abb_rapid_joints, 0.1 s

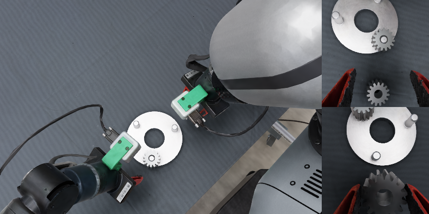R joints 11 153 -35 -46 -84 29, 239 -17 92, 11 43 -89, 99 -11 8, 42. L joints -15 119 -38 16 58 6, 237 179 97, -11 -48 -87, -98 -7 16, 62. Camera 122 193 805, 22 -22 -95, -70 -71 0
T_ROB_R: MoveAbsJ [10.6,152.9,-35.4,-46.1,-83.9,28.7], vmax, fine, tool0;
T_ROB_R: g_MoveTo 42.3;
T_ROB_L: MoveAbsJ [-15.3,118.9,-38.3,15.8,58.3,6.0], vmax, fine, tool0;
T_ROB_L: g_MoveTo 61.8;

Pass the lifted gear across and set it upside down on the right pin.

T_ROB_R: MoveAbsJ [11.7,154.6,-38.1,-42.0,-84.6,28.7], vmax, fine, tool0;
T_ROB_R: g_MoveTo 28.2;
T_ROB_L: MoveAbsJ [-14.0,118.7,-35.3,21.9,61.6,2.2], vmax, fine, tool0;
T_ROB_L: g_MoveTo 62.1;
